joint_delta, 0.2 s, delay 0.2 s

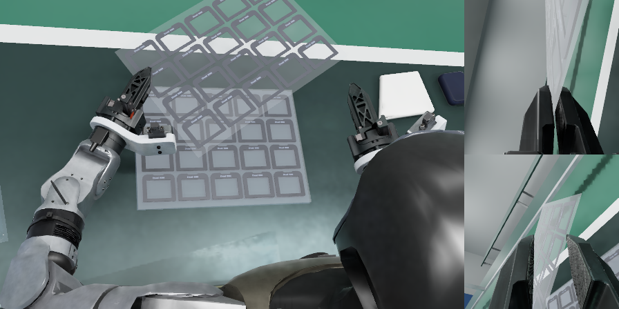R joints 5 -18 9 -53 76 5 -42, 286 -129 200, 99 8 -9, -3 -53 -85, 24. L joints -22 46 -28 21 39 -22 27, 365 139 98, 87 -48 9, 0 -19 -98, 2. Camera -4 201 706, 36 -26 -90, -10 -97 24

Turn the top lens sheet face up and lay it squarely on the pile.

R508486449502522483489501 L468537480560525426520498
